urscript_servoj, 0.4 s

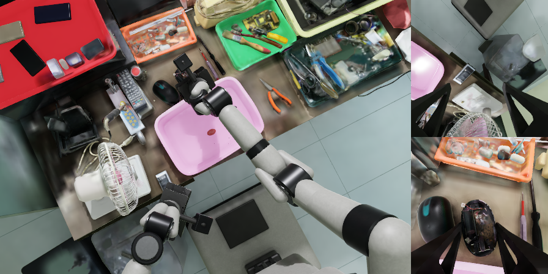R joints -21 -17 -4 -63 -3 51 4, 637 -38 37, 60 10 -79, 17 -99 0, 57. L joints -43 83 -62 -141 -29 4 -71, 296 174 143, -3 -1 -100, -69 73 2, 89. Camera 320 58 1102, 12 -6 -99, -46 -89 0
servoj([-0.3645, -0.2938, -0.0752, -1.1020, -0.0559, 0.8874, 0.0699]) # right
rq_move(92) # right
servoj([-0.7510, 1.4464, -1.0879, -2.4670, -0.5026, 0.0676, -1.2448]) # left
rq_move(2) # left

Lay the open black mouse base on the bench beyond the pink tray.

servoj([-0.3589, -0.3377, -0.0199, -1.0590, -0.1617, 0.8386, 0.0195]) # right
rq_move(182) # right
rq_move(0) # left
